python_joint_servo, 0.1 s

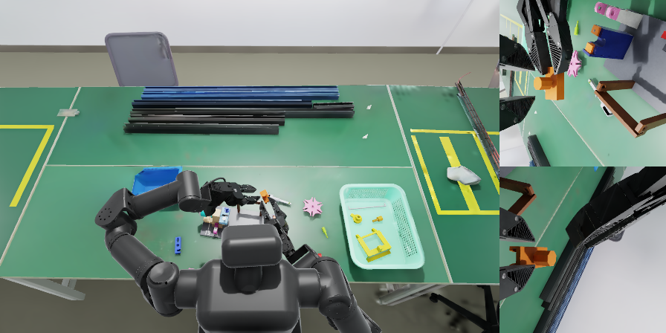R joints 24 -27 26 -144 7 32 -11, 406 -74 220, 92 32 -22, 38 -87 32, 29. L joints 108 130 115 -128 -90 -55 -15, 409 -19 279, 35 -66 -67, 90 43 4, 33. Camera -161 -12 1384, 54 1 -84, 1 -100 -1
right.servo_j([0.423, -0.478, 0.456, -2.511, 0.128, 0.566, -0.193])
right.gripper.move(0.029)
left.servo_j([1.888, 2.275, 2.000, -2.239, -1.575, -0.960, -0.254])
left.gripper.move(0.033)

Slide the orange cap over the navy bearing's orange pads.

right.gripper.move(0.000)
left.servo_j([1.891, 2.284, 1.993, -2.231, -1.582, -0.960, -0.246])
left.gripper.move(0.034)
